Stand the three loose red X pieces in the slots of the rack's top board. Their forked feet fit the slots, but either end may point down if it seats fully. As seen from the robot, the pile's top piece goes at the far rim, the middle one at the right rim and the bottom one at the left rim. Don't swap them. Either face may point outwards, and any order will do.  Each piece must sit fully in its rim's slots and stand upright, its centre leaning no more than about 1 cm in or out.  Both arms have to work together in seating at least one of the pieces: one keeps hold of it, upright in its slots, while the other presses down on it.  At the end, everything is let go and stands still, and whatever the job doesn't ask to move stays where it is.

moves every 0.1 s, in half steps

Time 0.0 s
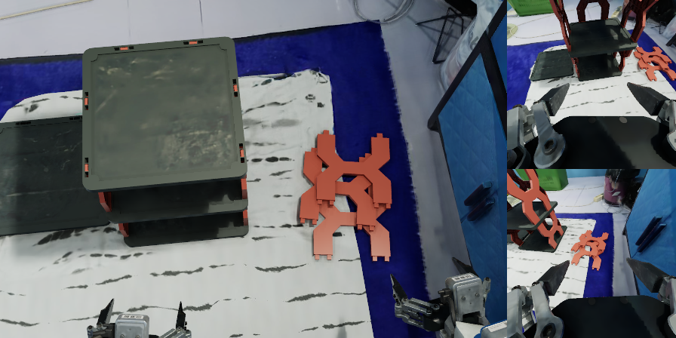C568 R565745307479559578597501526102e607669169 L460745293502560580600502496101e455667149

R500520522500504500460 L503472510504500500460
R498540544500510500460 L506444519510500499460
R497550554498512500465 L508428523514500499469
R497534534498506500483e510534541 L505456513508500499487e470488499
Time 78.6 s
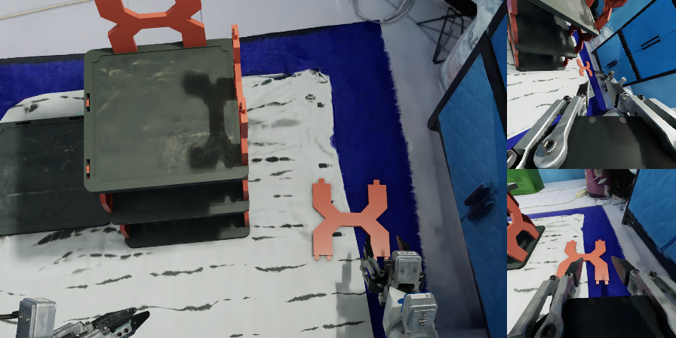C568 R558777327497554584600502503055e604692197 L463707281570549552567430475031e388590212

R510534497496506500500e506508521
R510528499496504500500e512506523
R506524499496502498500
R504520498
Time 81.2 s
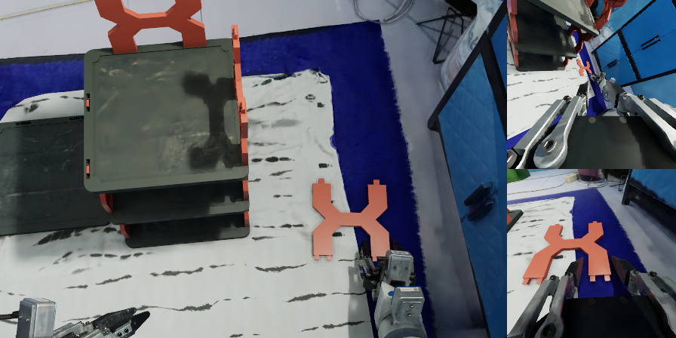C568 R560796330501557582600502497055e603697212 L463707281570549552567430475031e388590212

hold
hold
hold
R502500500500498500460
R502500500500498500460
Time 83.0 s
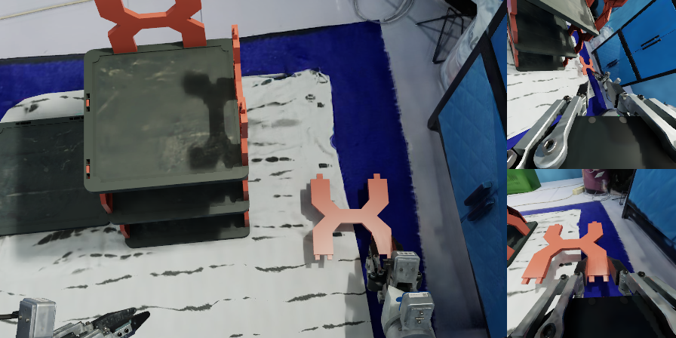C568 R559784329497552586600503502036e610693207 L463707281570549552567430475031e388590212

R485436484516490504490
R486430480518486504490
R487452487512490501490
R489452485512492501490
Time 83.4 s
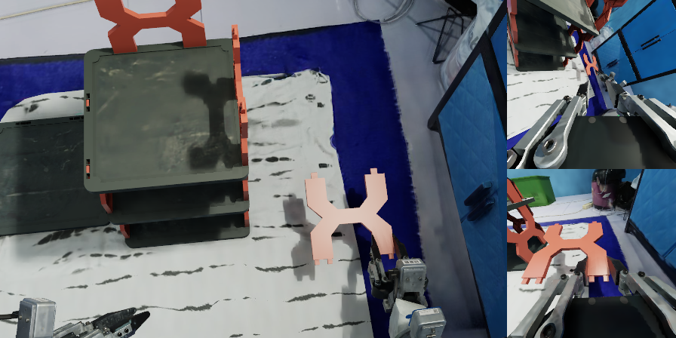C568 R557772326490542590599504510036e616689203 L463707281570549552567430475031e388590212

R484438482516488504490
R484432478518486504490
R489454485512492503490
R487454485512492503490
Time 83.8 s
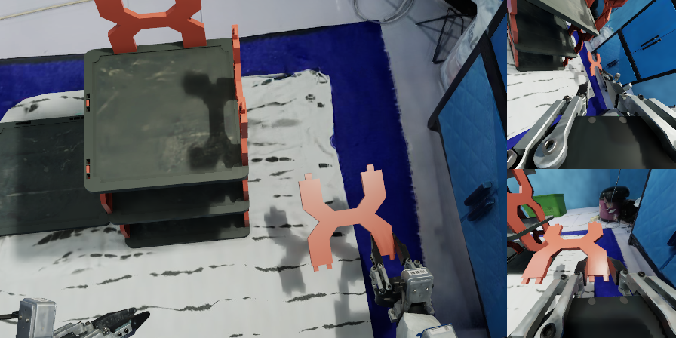C568 R554761323482532593598504517036e621685201 L463707281570549552567430475031e388590212

R484438482518488504490
R484430478518486504490
R490454483512490501490
R487452485512490503490e510484481
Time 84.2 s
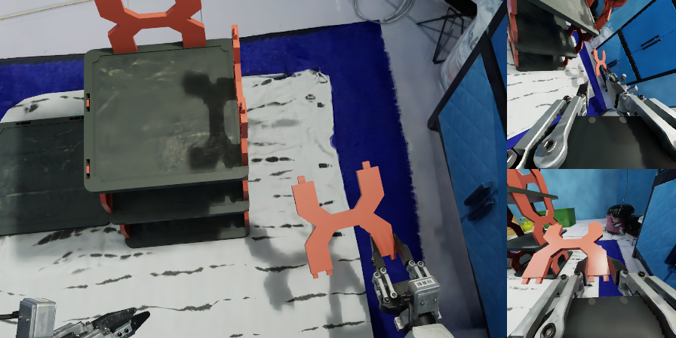C568 R552749319474521594597503526036e626681199 L463707281570549552567430475031e388590212

R484440482516488504490e510480479
R486430480520486504490
R491454487512490501490
R483458486510490501490
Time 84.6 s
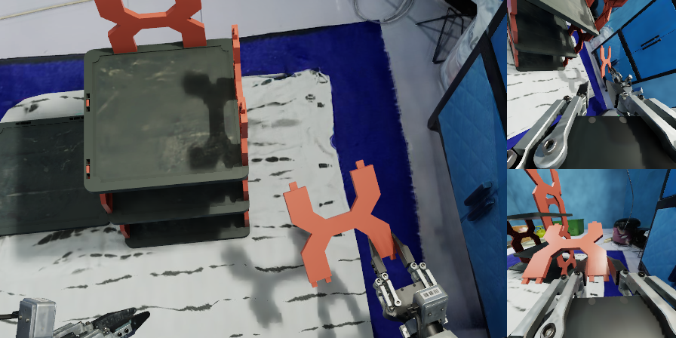C568 R549738316466510593594502534036e628677197 L463707281570549552567430475031e388590212

R468444481516484504490
R462438478518482506490e507488491
R477464486510490503490e499494488
R469470489506488503490
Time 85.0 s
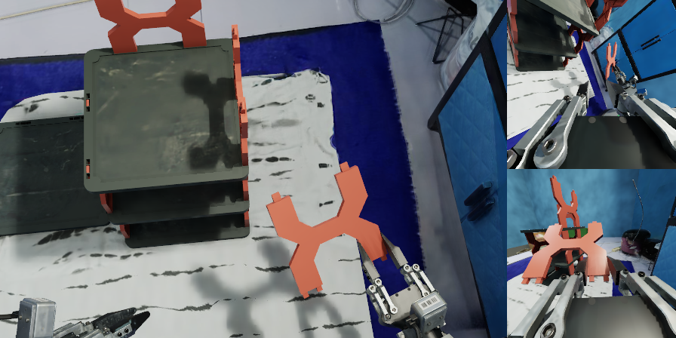C568 R542729312456501590590500544036e629676196 L463707281570549552567430475031e388590212

R447466487508482505490
R437458484512478505490
R459474490508486503490
R457482492506486505490e490510501
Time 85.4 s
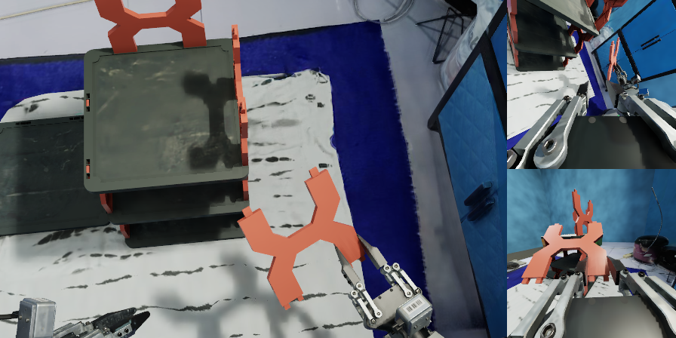C568 R532723310446495584584500555036e630677198 L463707281570549552567430475031e388590212

R439480488503482506490e483516504
R435478491503480506490
R456484496504488502490
R454488497502488504490
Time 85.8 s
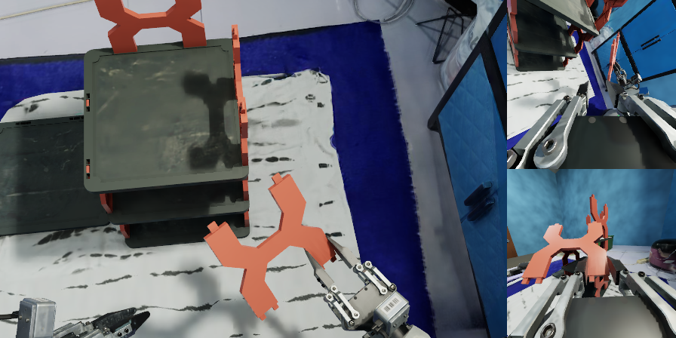C568 R521720308436491577577501564036e627680201 L463707281570549552567430475031e388590212

R436492494499484510490
R428488495499484510490e468530515
R454494495499490506490e474520501
R456498502495492510490
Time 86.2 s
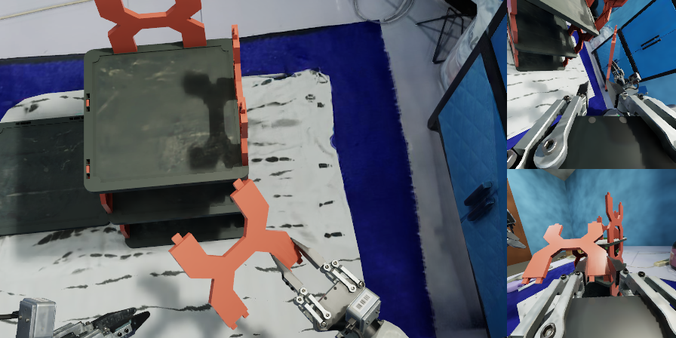C568 R509718307430488571570507571036e622685203 L463707281570549552567430475031e388590212

R441504506491490513490
R429502503491488513490
R452504501493492509490
R462504502493494509490e464520496
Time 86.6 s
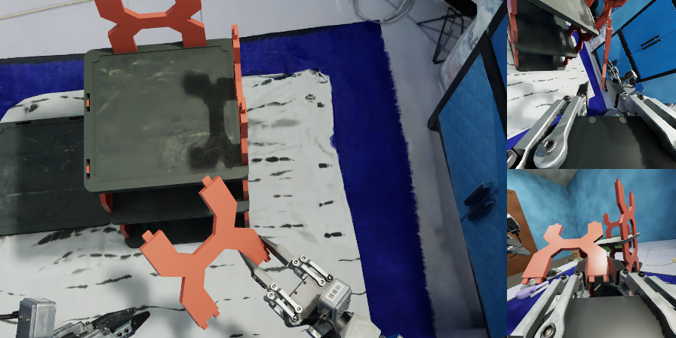C568 R497719307427486567564517575036e617690207 L463707281570549552567430475031e388590212

R462506502491494509490e461518492
R469506507493496507490
R477506506495498506490
R478504504495498506490
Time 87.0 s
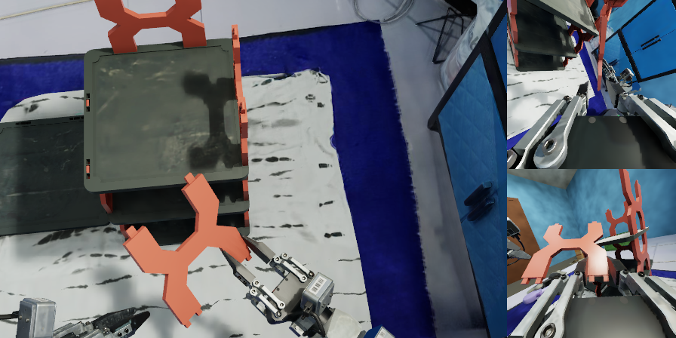C568 R491720308426485565561524575036e610693207 L463707281570549552567430475031e388590212

R480502500496496504490
R484502500496498504490e481506494
R486502501498498504490e479506490
R488504501496498504490
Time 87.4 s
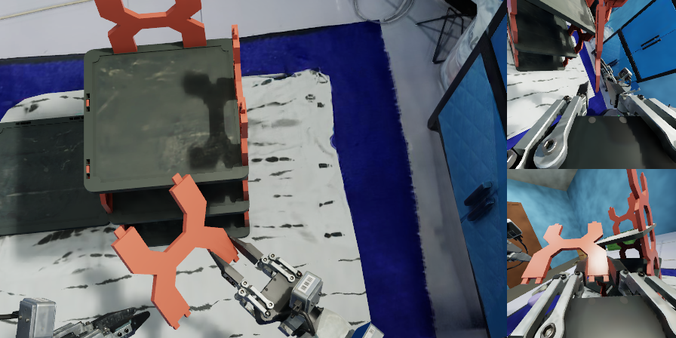C568 R487720308425485564559527576036e607695207 L463707281570549552567430475031e388590212

R489506505
R492500503498498502490
R496500500
hold
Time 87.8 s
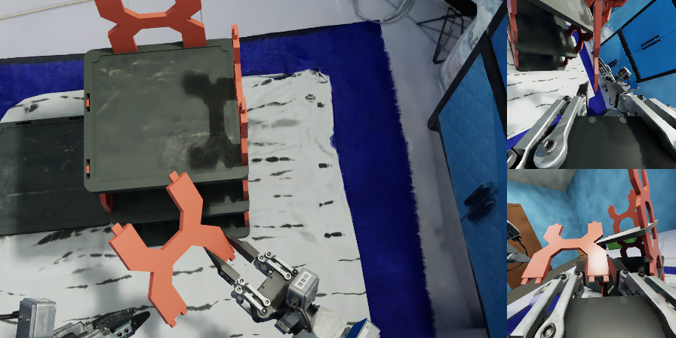C568 R486720309425485564558529576036e606695208 L463707281570549552567430475031e388590212

hold
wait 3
L515510512500498500493
L526520519500498500493
L532518517500500498494
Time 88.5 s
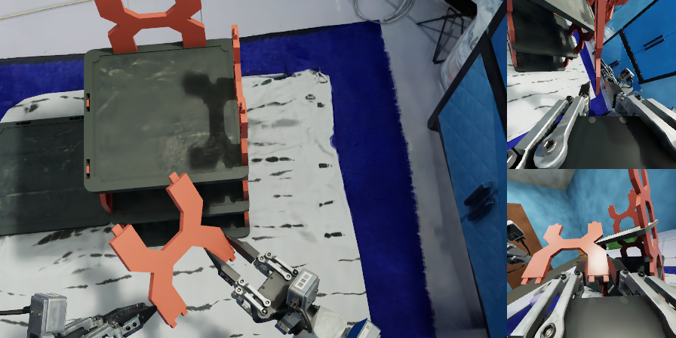C568 R486720309424485564558529576036e606695208 L466710284569549553567430476026e386595211

L519510510
L515508510
L515512510
L515510510
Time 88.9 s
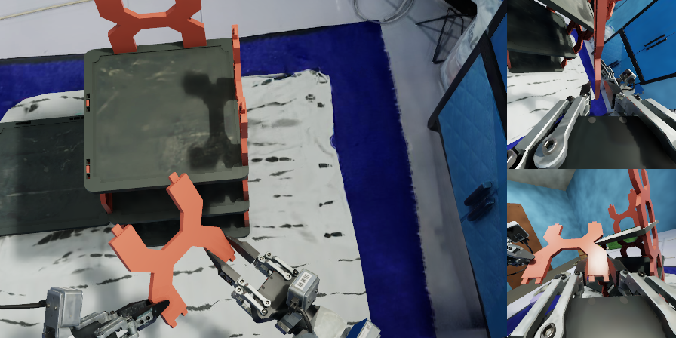C568 R486720309424485564558529576036e606695208 L469712286570548553567430476024e385600210

L511510507
L509508507
L509508507
L509508509
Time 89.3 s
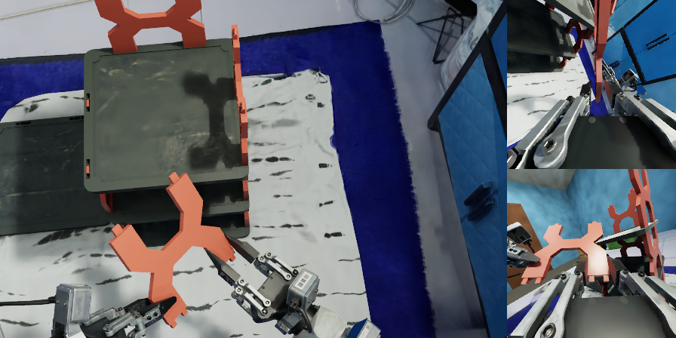C568 R486720309424485564558529576036e606695208 L471714287570549553567430476024e385604210

L509506507
L506502505
hold
hold
hold
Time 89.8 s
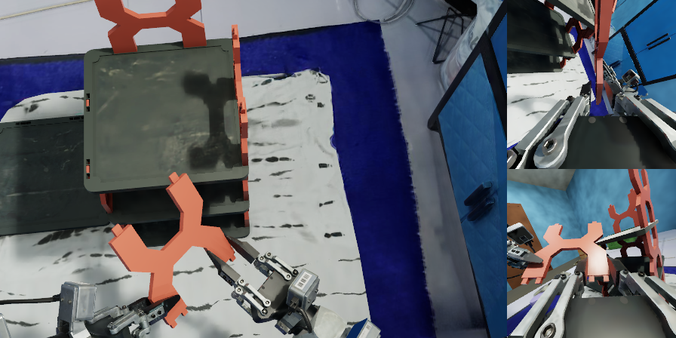C568 R486720309424485564558529576036e606695208 L472715288570549553567430476024e384605210

L502500502500500500476
L502502502500500500476
L502500502500500500486
L502500500500500500495
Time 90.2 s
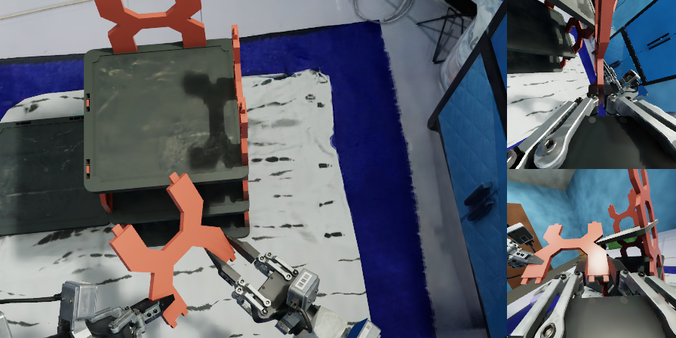C568 R486720309424485564558529576036e606695208 L472715288570549553567430476006e384606210

L500500500502500500495
L500500500502500500495
hold
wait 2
R500498500500500500523
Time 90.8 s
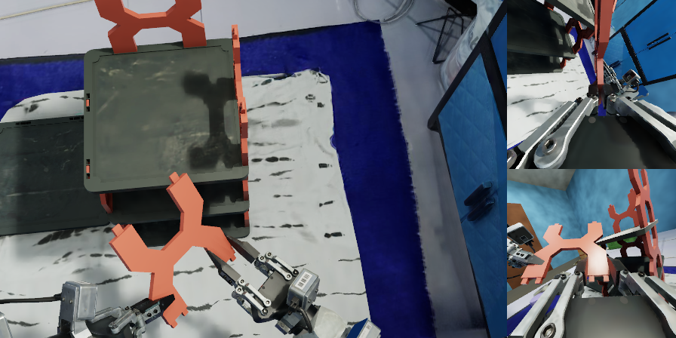C568 R486720309424485564558529576036e606695208 L472715288570548553567430475006e384606210

R500498500500500500523
R500498500500500500520
R500500500500502500507
hold
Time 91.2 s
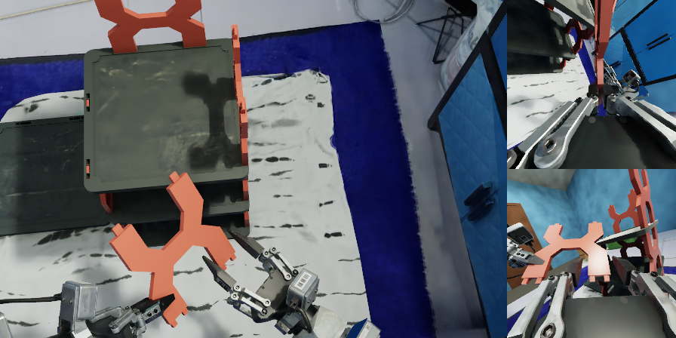C568 R486720309425485564558529576057e606695207 L473715288570548553567430475006e384606210

hold
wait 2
R504502498
R507502495
R527508489 L505472509504494504495
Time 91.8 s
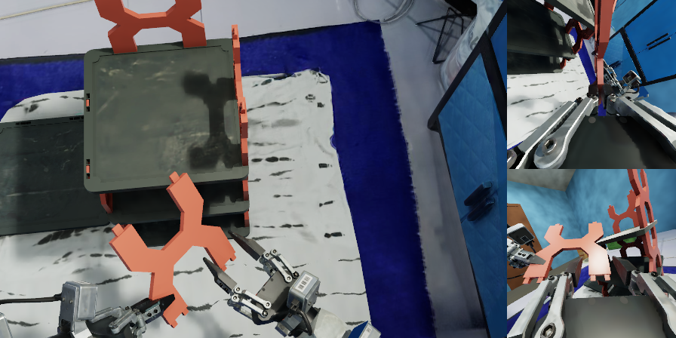C568 R487720308425485564559529575057e607695206 L472714289568549554568431476006e384605210

R548514485 L510442517507486507495
R556518484 L520424516511484507495
R535510488e507488475 L517450508508490503495
R513504495e488496475 L502460522508488505495
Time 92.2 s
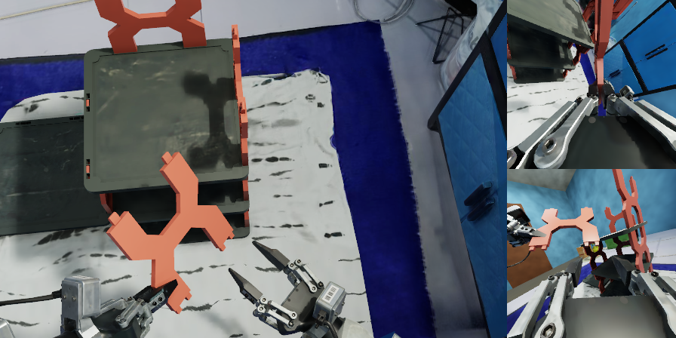C568 R495723305425485564559529576057e611692203 L474704292560548564574436479006e386596211

L477460544511480509495
L484458541513482507495
L476472542511484507495
Re487502487 L463480550511482509495
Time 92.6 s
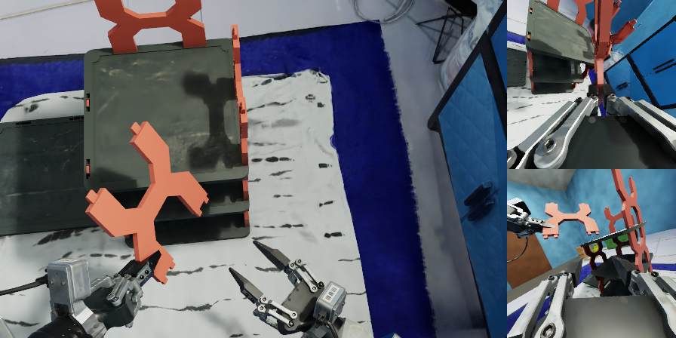C568 R495723305425485564559529576057e610692202 L468698301547547575581443485006e387594210

Re484502484 L456480558513480509494
L458484556513482507494
L456488558513482509494
L450492559513482509494
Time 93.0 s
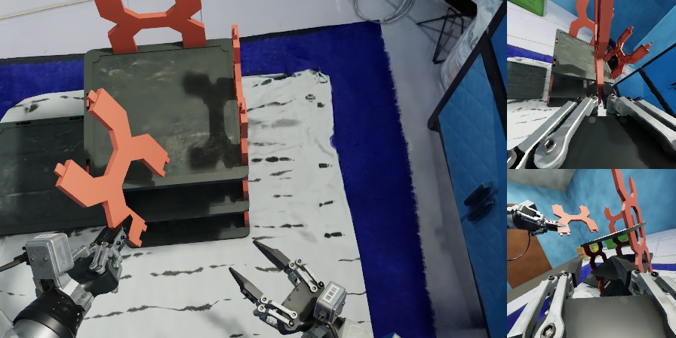C568 R496723305425485564559529575057e608692200 L458696312533543584586449492006e385599209

L472490537510488505495
L468494537509488507494
Re489502491 L459494550511486507494
Re487502491 L448496559511482507494
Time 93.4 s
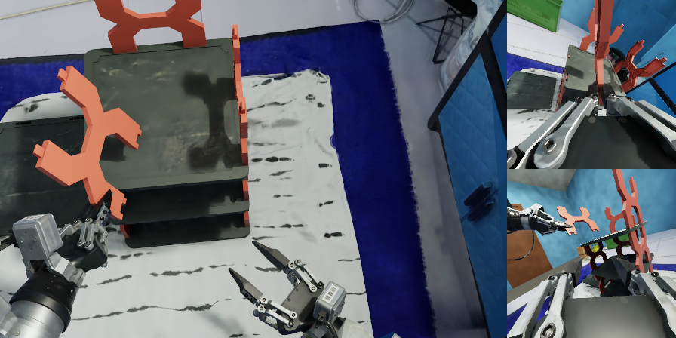C568 R495723305425485564559529576057e607692199 L451696320522539589589454498006e384607209

L466494539508488505494
L468496539510490505494
L457500548511486509494
L453502551511482509494
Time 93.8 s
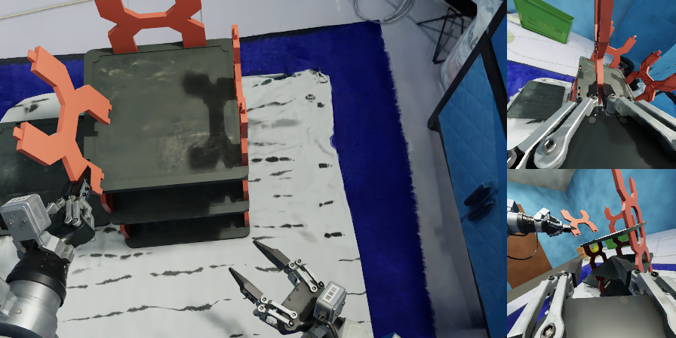C568 R496723305425485564559529575057e607692199 L443697329512534593591459504006e384616209

L466498539510488505494
L479510526506492503494
L482518520504494502494
L488520515504496502494
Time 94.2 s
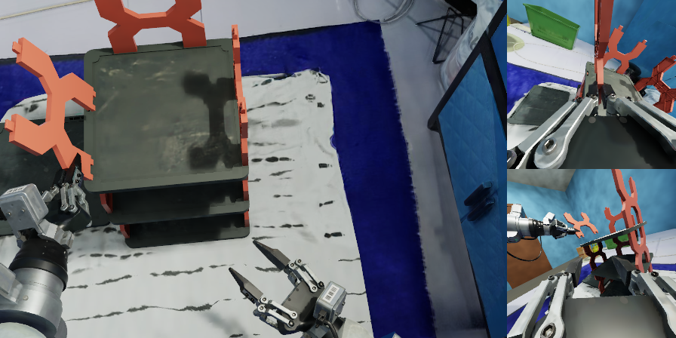C568 R496723305425485564559529575057e607692199 L439700334506531595592460507006e384625209

L487518513
L491516509
L491512507502496502494
Re491502493 L493508507
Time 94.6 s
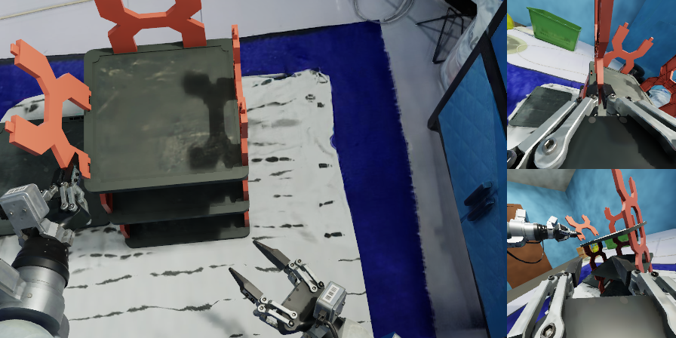C568 R495723305425485564559529576057e606692199 L437703335504530595592462508006e385630209

Re491502493 L495510508
L493510509502498500494
L495506508
L496500504
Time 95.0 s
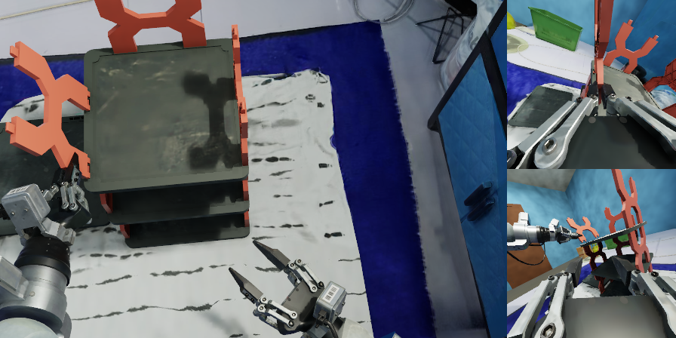C568 R496723305425485564559529575057e605692198 L437705336503529596592462509006e385633209

L498496502
L500496502
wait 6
L500506500
L502512498
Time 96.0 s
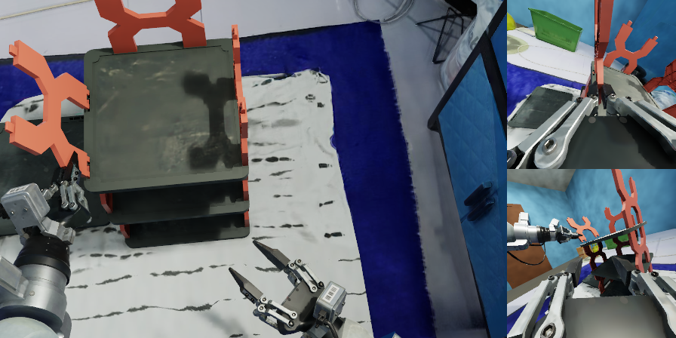C568 R496723305425485564559529575057e605692198 L437705336503529596592462509006e385633209

L500512498
L500510498
L500510498
L500510498
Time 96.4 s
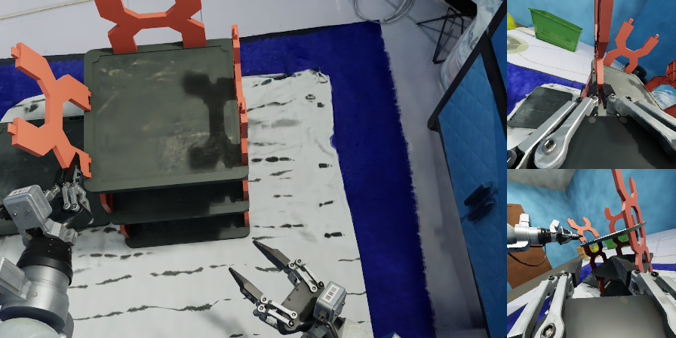C568 R496723305425485564559529575057e605692198 L437707336503529596592462509006e385634209

L498508500
L500506502
L500506504
L500506504
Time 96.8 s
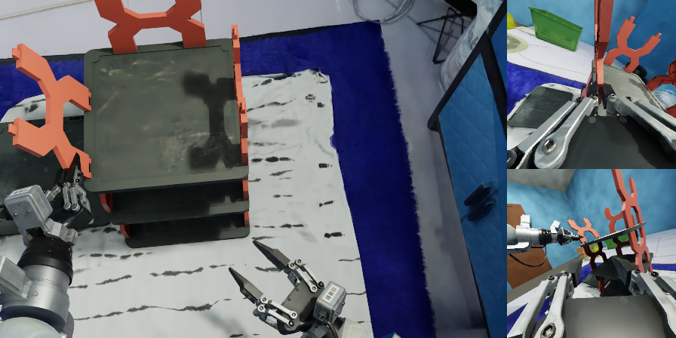C568 R496723305425485564559529575057e605692198 L436708337503529596592462509006e385635209

L499504506
L500504500
L499504494e501502488
L499504492e501502486
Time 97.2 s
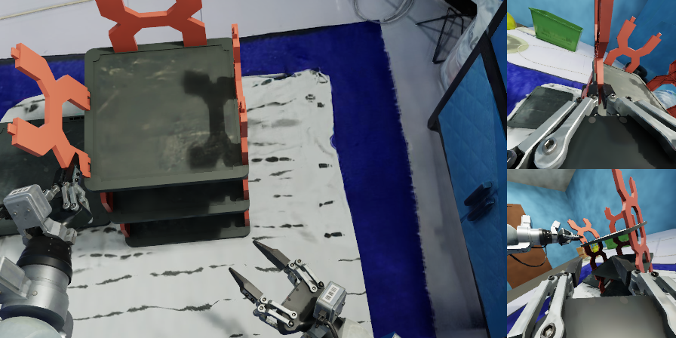C568 R496723305425485564559529575057e605692198 L436708337502529596592462509006e386636209

L501504490
L502504496498500500494
L502504502498502502494
L502504502
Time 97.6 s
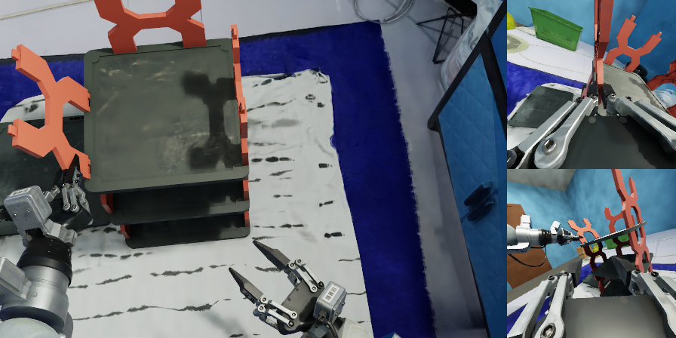C568 R496723305425485564559529575057e605692198 L436708336503529596592462509006e386636208

hold
hold
hold
L502502500498500504495
L504502502497500508495
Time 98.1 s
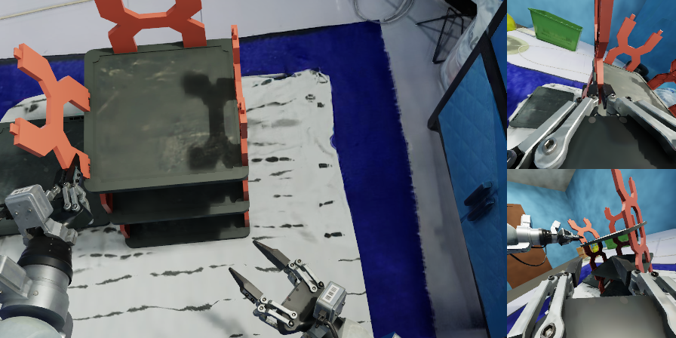C568 R496723305425485564559529575057e605692198 L436708337502530595593465509006e386637208

L506502501499500512495
L506502501499500514495
L506504499498500518495
L508504499498500520494
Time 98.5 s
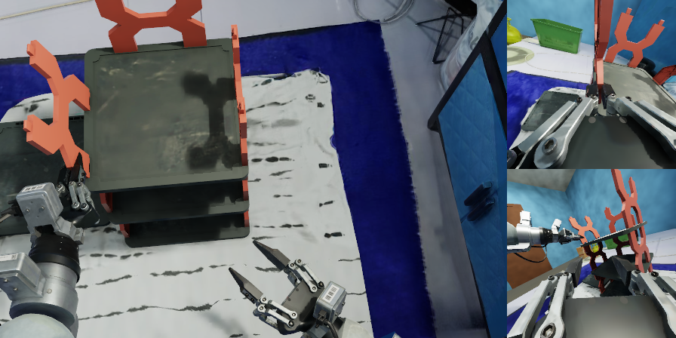C568 R496723305425485564559529575057e605692198 L437708337499530595597477509006e387639208

L508504499496500520494
L508504499496500522494
L508504499498500520494
L508502499498500516494
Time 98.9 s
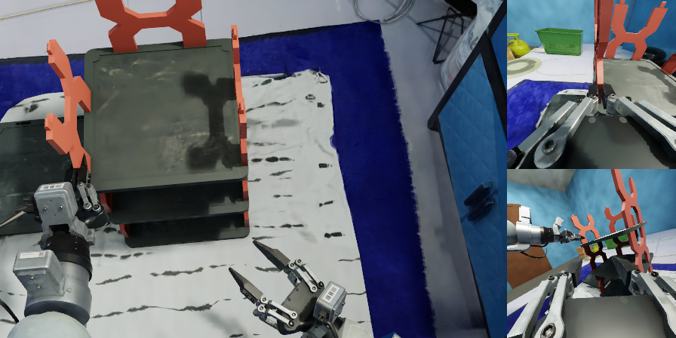C568 R496723305425485564559529575057e605692198 L439709337494532595599492509006e388643209

L506502501499500514494
L506502501499500510495e506520497
hold
hold
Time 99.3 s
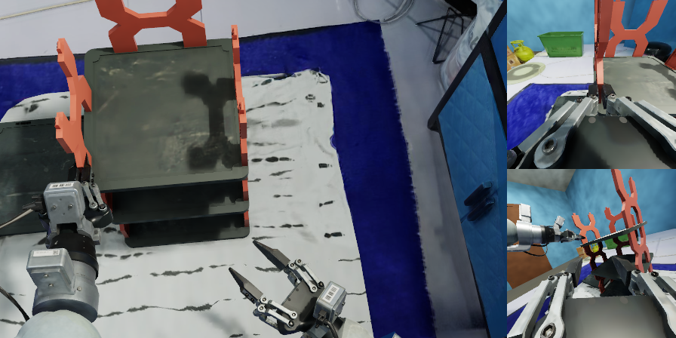C568 R496723305425485564559529575057e605692198 L439709337492532595600499509006e388646209

hold
hold
L502502498500500500534
L502500498500500500534
L500500498500500500528
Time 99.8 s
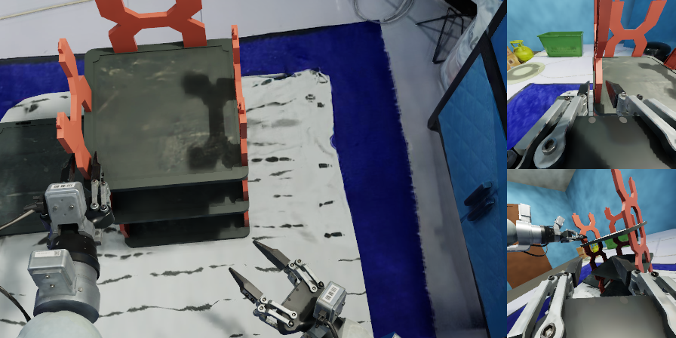C568 R496723305425485564559529575057e605692198 L440709337492532595600498509034e389646209

L498500500500500500510
hold
hold
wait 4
L499496488
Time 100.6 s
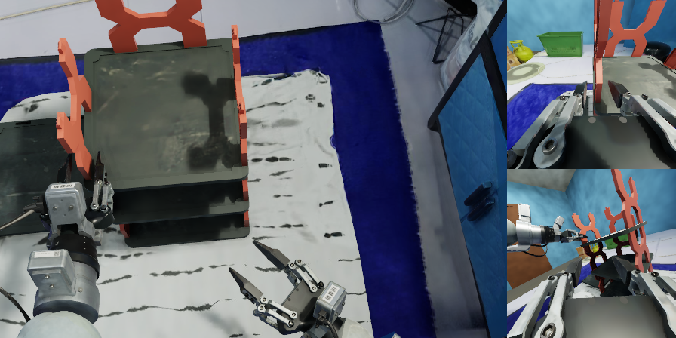C568 R496723305425485564559529575057e605692198 L440709337492532595600499509039e388645209

L500492478
L509488455
L510482441
L514484441
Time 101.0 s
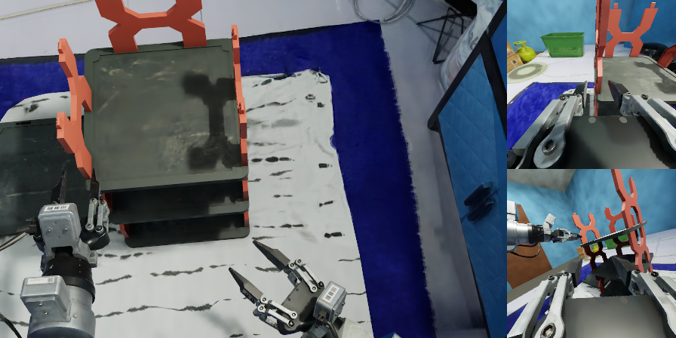C568 R496723305425485564559529575057e605692198 L440706328491531595600499509039e386638207

L512492465
L509494473
L505490470
L507490471
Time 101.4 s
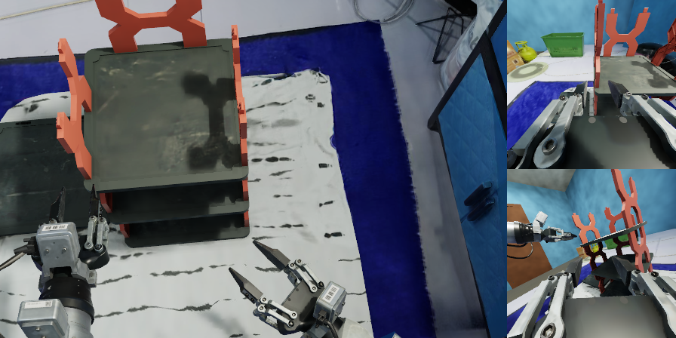C568 R496723305425485564559529575057e605692198 L441704322492531595600499509039e385632207

L507494475
L506494481
L506496482
L504494484
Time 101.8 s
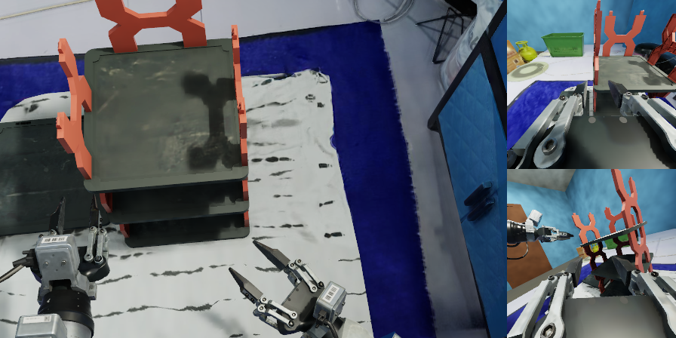C568 R496723305425485564559529575057e605692198 L441703318492532595600499509039e385629207

L504496484
L504496484
L503498488
L503498494
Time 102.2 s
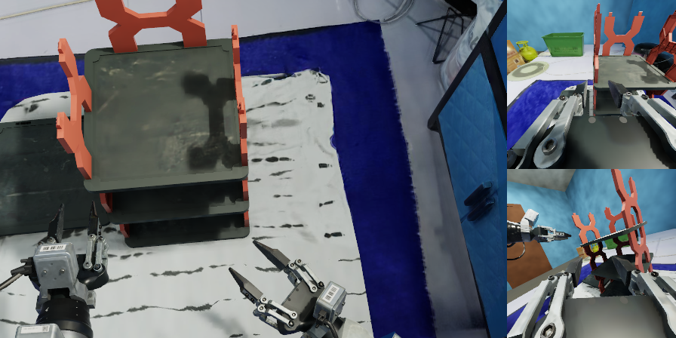C568 R496723305425485564559529575057e605692198 L441703316492532594600499509039e384627207

hold
hold
hold
hold
